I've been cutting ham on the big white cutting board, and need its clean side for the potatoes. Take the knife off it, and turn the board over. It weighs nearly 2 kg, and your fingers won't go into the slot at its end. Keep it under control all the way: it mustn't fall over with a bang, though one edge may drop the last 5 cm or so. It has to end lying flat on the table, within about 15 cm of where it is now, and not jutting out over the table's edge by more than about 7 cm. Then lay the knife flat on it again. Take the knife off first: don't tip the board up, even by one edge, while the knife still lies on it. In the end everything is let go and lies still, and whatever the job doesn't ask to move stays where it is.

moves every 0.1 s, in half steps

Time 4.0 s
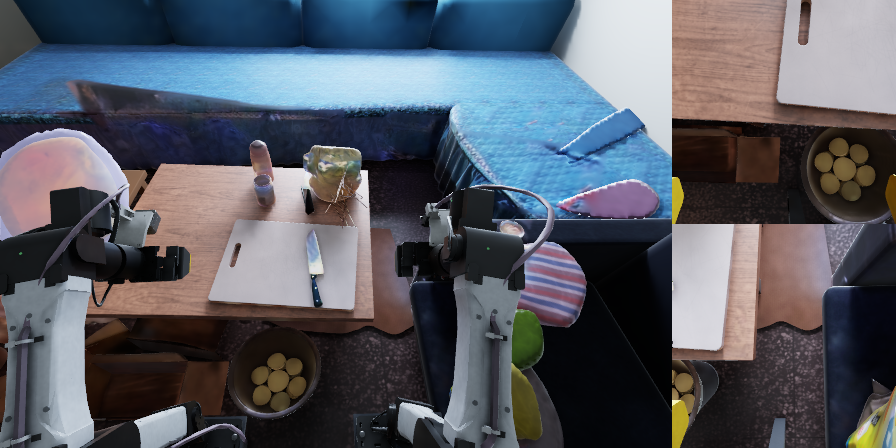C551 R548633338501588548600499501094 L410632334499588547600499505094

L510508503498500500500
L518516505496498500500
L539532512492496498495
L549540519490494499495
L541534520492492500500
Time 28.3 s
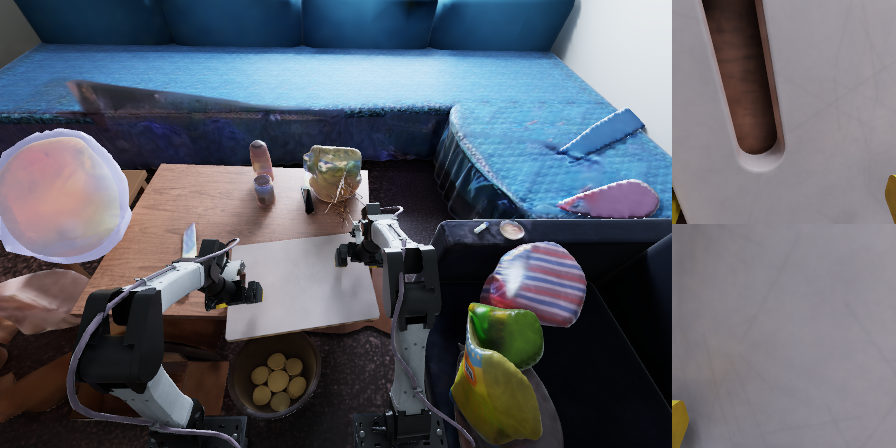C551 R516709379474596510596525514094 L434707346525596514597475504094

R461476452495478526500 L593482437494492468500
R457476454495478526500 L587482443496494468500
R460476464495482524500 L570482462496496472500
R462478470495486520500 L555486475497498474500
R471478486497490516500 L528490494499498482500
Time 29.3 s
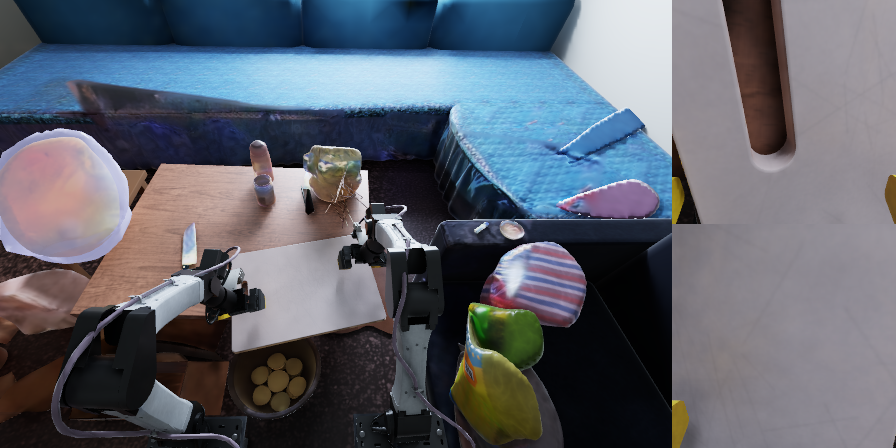C551 R518708379473596508594525521094 L436706341525596516596473512093

R515478517504504498500 L471494516500496508500
R515466511504506500500 L475482511500498508500
R515438509506512506500 L473456512498498508500
R514412505509518510500 L469432514500496506500
R506390496517526517500 L448422533503496510500
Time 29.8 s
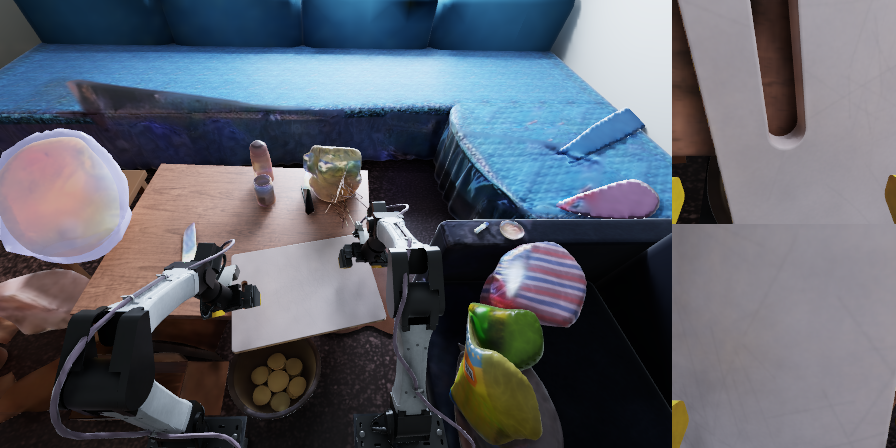C551 R519705378471596508595527516094 L433700341523596512596475514093

R493372488523534521500 L430424544503494512500
R478396469521534525500 L415454549501494514488
R469430456515534525500 L409486547495494516488
R469462448507532524500 L412510537487496515494
R463470442505532524500 L412516535487496515491
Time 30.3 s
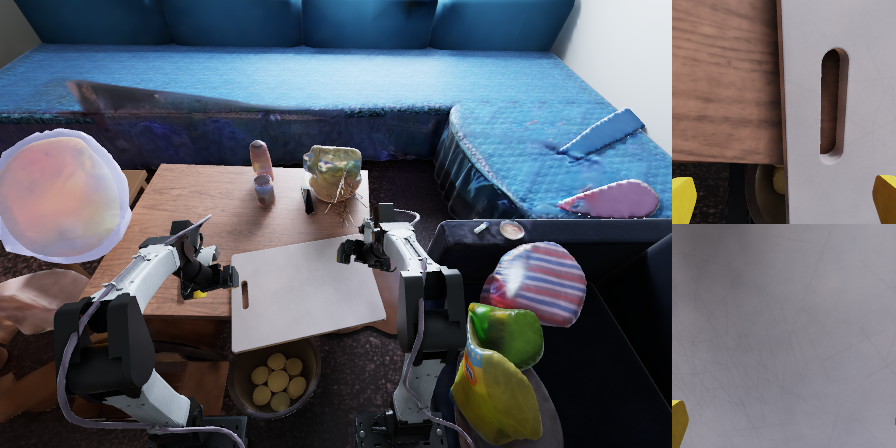C551 R515692372463589527593538502094 L419692350518598512596480519079

R459466444509530524500 L410514539489496517491
R461462444509532524500 L406514539487496517500
R463462446509532524495 L406516539487496517492
R463468446507532524495 L402516540487496517492
R465472444507532524500 L404516536485494517500
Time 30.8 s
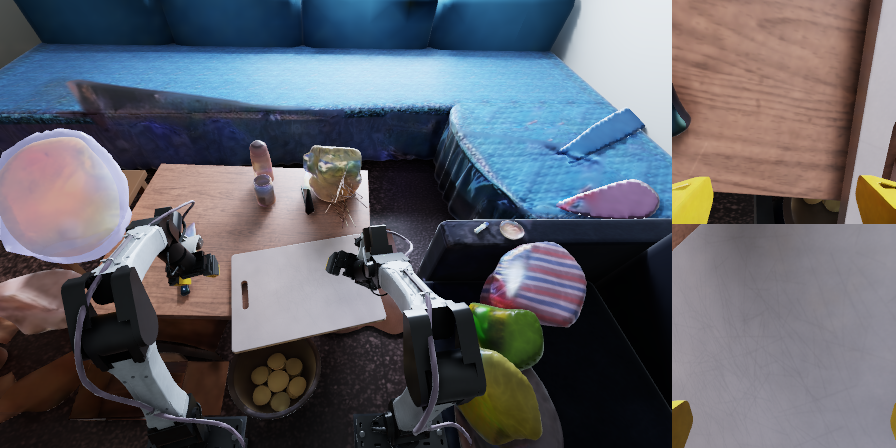C551 R506689362457581540586550490090 L403693360511599507596487523066

R465474440507534524500 L404522536485494517493
R466474438507538524500 L404528536487494517493
R475476449507536520500 L419528525487496515500
R477478449507540520500 L433534516489496513500
R475480445509544522500 L445538511489496511500
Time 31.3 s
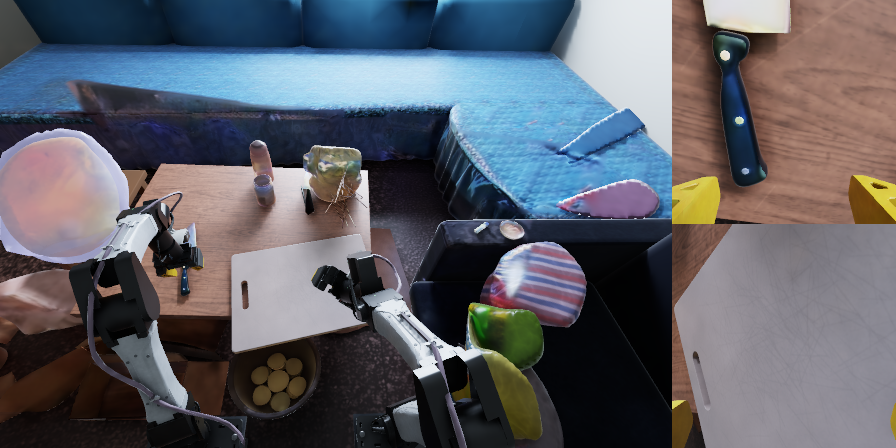C551 R496686349452570553575564482090 L390697367505600502596495526059

R486484457507538518500 L456534505490498509500
R488484459507542520500 L466532498490498507500
R486484457509546522500 L476528495492498506500
R490484463507540518500 L480524495494498504500
R494482464509546520495 L480522493494498504500
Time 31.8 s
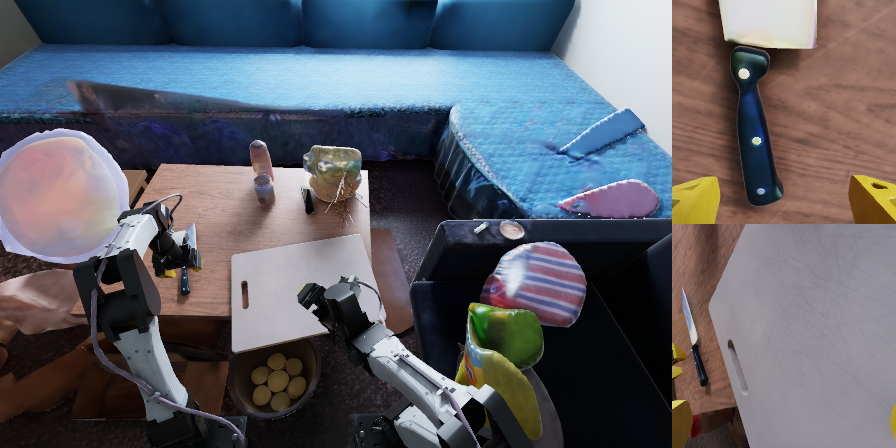C551 R487684337453562563562574473088 L387700368503600500596497526059

R490482461513550521495 L482520493494498504500
R498484470511544517500 L482520493494498504500
R509494479513550519500 L482520493494496504500
R509500479517556525500 L482520493494496504500
R512530473518558527500 L486518493494498502500
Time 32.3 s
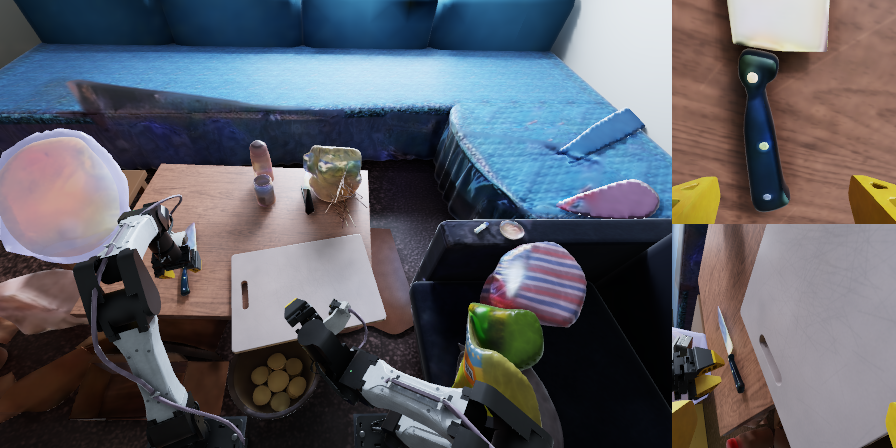C551 R478683327457549575544584470085 L386702367502600499596498527059

R529554484515562525500 L490512495
R544572497511558519500 L494504498
R548572503511552515500
R544562505511542509500
R540552504508532506500
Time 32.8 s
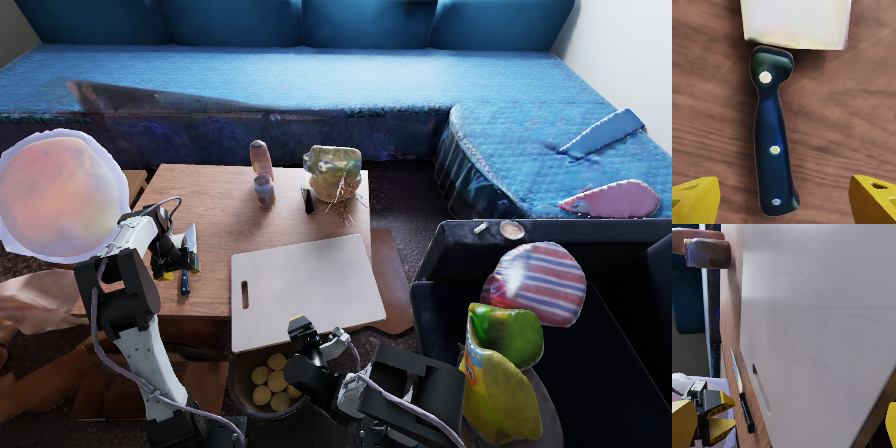C551 R479698325471540587524591466085 L385703367502600497596499527059

R534540506506524502500
R530534504506518500500
R524526503506514500500
R522522503504512498500
R522514503504510498500
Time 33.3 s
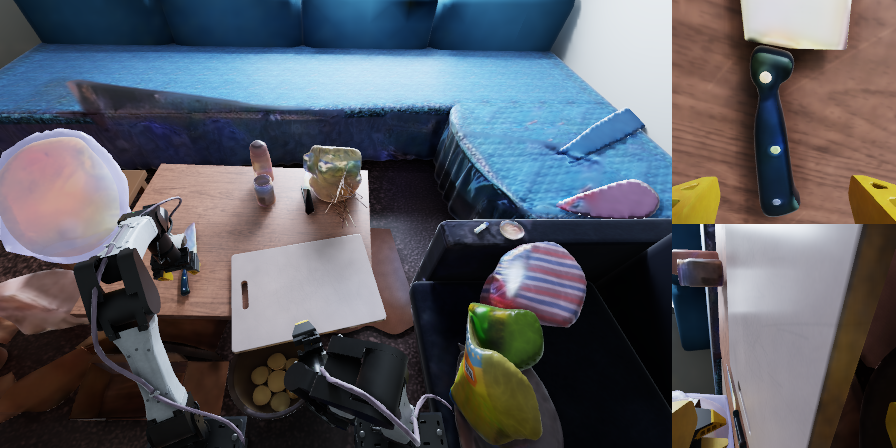C551 R481706325475539589520592466085 L385703367502600497596499527059

R518510503504508498500
R518512503504508496500
R518512503504508496500
R516512503504508498500
R514506503504508498500
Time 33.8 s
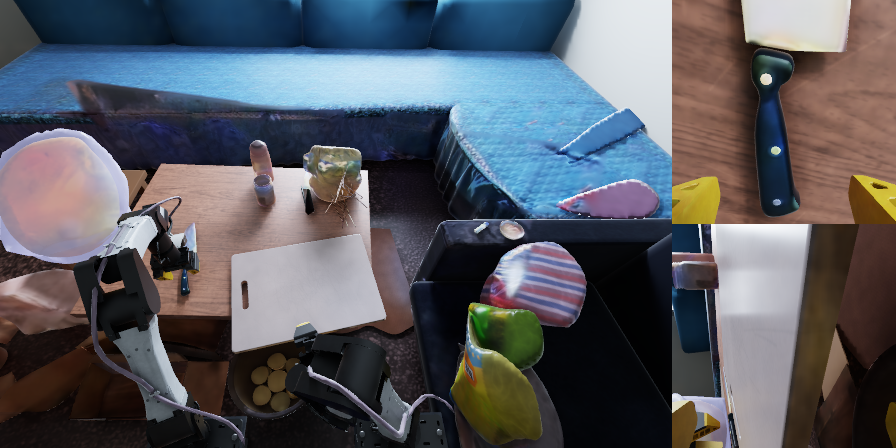C551 R482709325476539589520592465085 L385703367502600498596499527059

R514502503504506496500
R512494505506506498500
R512492505506506498500
R514494505504506496500
R514494505504506496500
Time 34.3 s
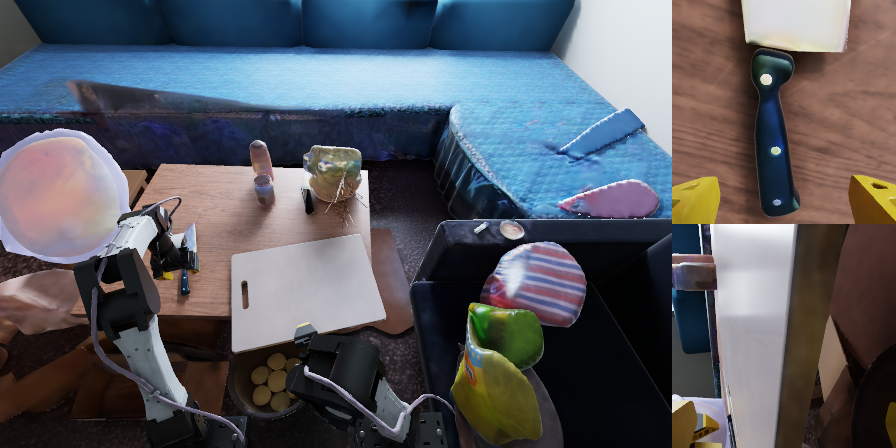C551 R482710325476538589519592466085 L385703367502600498596499527059

R512494505504506496500
R510494503504504498500
R506496504
R502496502
R500496502
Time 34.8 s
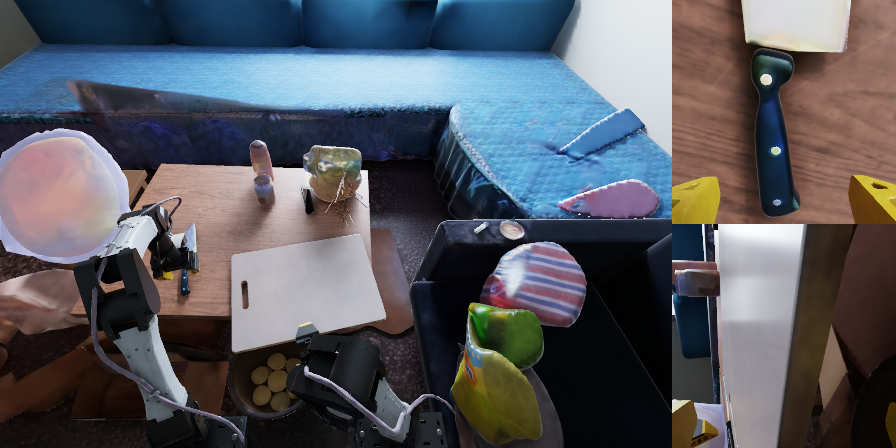C551 R483709325479537590520592467085 L385703367502600498596499527059

hold
hold
hold
hold
hold
